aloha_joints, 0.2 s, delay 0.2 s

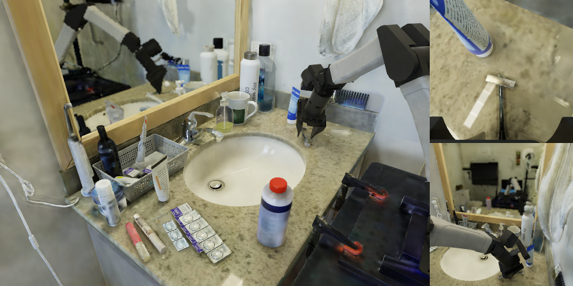R joints -36 130 93 -23 8 24, 411 -304 19, 33 -41 -85, -86 -49 -10, 43. Camera 122 578 495, 53 -68 -50, -79 -61 -1
[-0.627, 2.261, 1.625, -0.400, 0.134, 0.415, 0.58]

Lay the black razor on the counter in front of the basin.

[-0.627, 2.268, 1.628, -0.403, 0.134, 0.415, 0.55]
